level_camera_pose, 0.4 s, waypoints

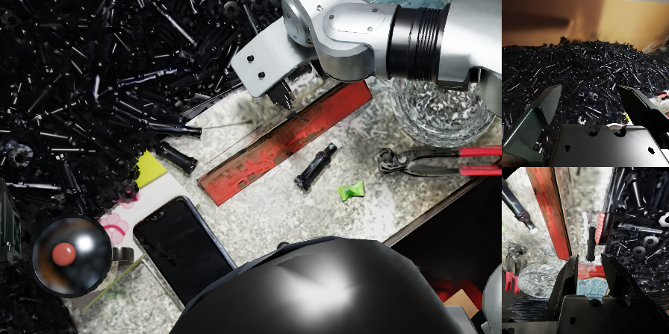R 72 663 251, 8 99 8, -51 -3 86, 32. L -260 530 67, -19 31 93, 98 -4 21, 82. Camera 725, 0 98 18, 100 0 0
R518666313508599508449497586032 L435632267481531593598496521082

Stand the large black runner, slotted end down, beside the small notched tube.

R519669317520597512446500584033
